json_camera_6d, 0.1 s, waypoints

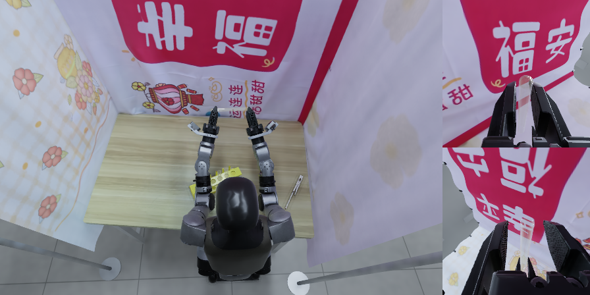R 106 -141 993, -29 -96 -2, -2 -2 100, 39. L -26 -147 996, 22 -97 -1, 0 1 -100, 13. Camera 1137, -1 -50 -87
{"right": {"position": [0.106, -0.141, 0.993], "rotation": [0.957, -0.290, 0.010, -0.015, -0.018, 1.000], "gripper": 0.039}, "left": {"position": [-0.026, -0.147, 0.996], "rotation": [-0.975, -0.224, -0.003, 0.000, 0.013, -1.000], "gripper": 0.013}}

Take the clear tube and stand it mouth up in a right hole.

{"right": {"position": [0.100, -0.143, 0.995], "rotation": [0.957, -0.291, -0.001, -0.005, -0.019, 1.000], "gripper": 0.039}, "left": {"position": [-0.026, -0.147, 0.996], "rotation": [-0.974, -0.225, -0.001, -0.001, 0.010, -1.000], "gripper": 0.000}}
